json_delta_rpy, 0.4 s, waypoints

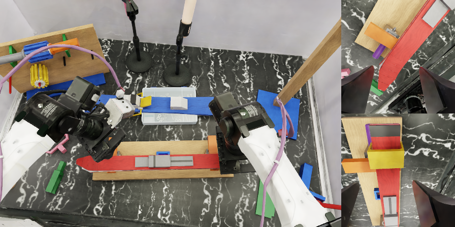R 272 -188 171, 3 -26 -97, -99 -12 0, 79. L 258 154 197, 15 -35 -92, -73 -67 14, 67. Camera 57 -41 893, 41 3 -91, 10 -100 1

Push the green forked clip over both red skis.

{"right": {"position": {"x": 0.0, "y": -0.1, "z": 0.0}, "grip": 0.87}, "left": {"position": {"x": -27.9, "y": 106.2, "z": -4.5}, "rotation": {"roll": 12.8, "pitch": 8.0, "yaw": 17.9}, "grip": 0.74}}
